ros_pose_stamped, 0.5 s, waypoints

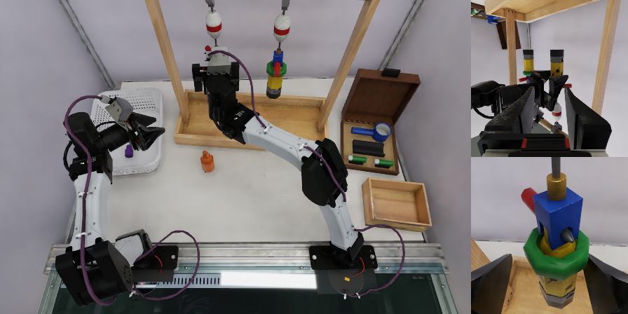R 484 81 316, 99 10 4, 10 -99 -5, 77. L 307 244 287, 64 -76 -9, 76 65 1, 45. Camera -180 3 948, 50 2 -87, 0 -100 -2
right_pose: {position: {x: 0.4836, y: 0.0807, z: 0.3162}, orientation: {x: -0.694, y: -0.017, z: -0.718, w: 0.053}}
right_gripper: {position: 0.0768}
left_pose: {position: {x: 0.3072, y: 0.2436, z: 0.2866}, orientation: {x: 0.312, y: 0.668, z: -0.282, w: 0.613}}
left_gripper: {position: 0.0448}

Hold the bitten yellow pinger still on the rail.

right_pose: {position: {x: 0.4916, y: 0.0747, z: 0.2902}, orientation: {x: -0.708, y: 0.039, z: -0.705, w: -0.027}}
right_gripper: {position: 0.0776}
left_pose: {position: {x: 0.3080, y: 0.2438, z: 0.2865}, orientation: {x: 0.313, y: 0.667, z: -0.282, w: 0.615}}
left_gripper: {position: 0.0447}
